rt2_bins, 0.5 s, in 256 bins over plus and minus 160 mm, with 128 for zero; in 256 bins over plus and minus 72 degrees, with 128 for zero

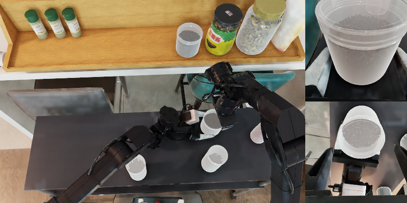R 357 -201 -28, 8 -1 -100, -97 -25 -7, 89. L 359 -189 -125, 7 -99 -11, -100 -7 -1, 77. Camera 6 15 776, 45 1 -89, 2 -100 -1

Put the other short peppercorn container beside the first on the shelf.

0 109 120 165 114 115 201 33 128 128 139 128 128 128 163
